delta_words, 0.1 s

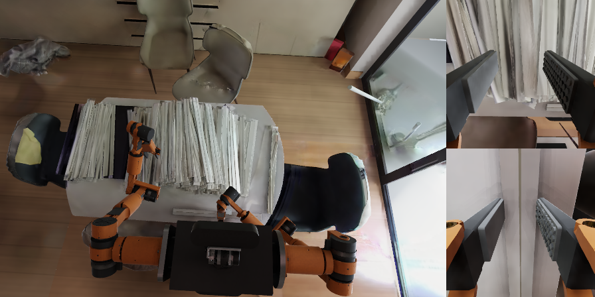R 14 1440 187, 1 100 0, -6 0 -100, 31. L -351 1233 457, 1 100 -1, 100 -1 -4, 46. Camera 1463, 2 93 38, 100 -2 0

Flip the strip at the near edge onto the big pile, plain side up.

R up 28 away 4 tipaway 0 close 7 L right 17 up 9 near 2 tipaway 0 open 1
